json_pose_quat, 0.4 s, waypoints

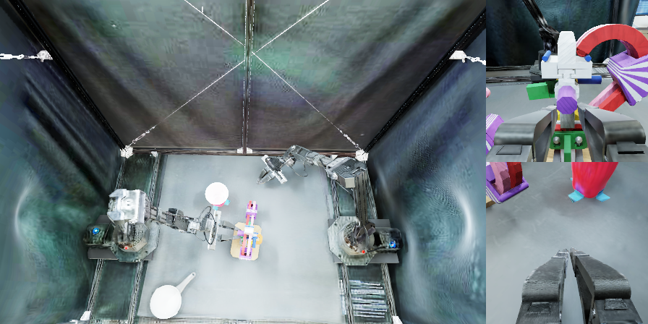R 250 -68 59, -50 73 -46, 80 59 7, 0. L 1 22 135, -13 -99 -2, -99 13 0, 19. Camera -219 16 1240, 44 -1 -90, 1 -100 1
{"right": {"position": [0.250, -0.068, 0.059], "rotation": [0.448, -0.369, -0.772, -0.259], "gripper": 0.000}, "left": {"position": [0.001, 0.022, 0.135], "rotation": [0.524, 0.473, -0.537, 0.462], "gripper": 0.019}}

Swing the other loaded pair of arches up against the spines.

{"right": {"position": [0.190, -0.067, 0.050], "rotation": [0.618, -0.288, -0.683, -0.262]}, "left": {"rotation": [0.524, 0.473, -0.536, 0.463], "gripper": 0.008}}
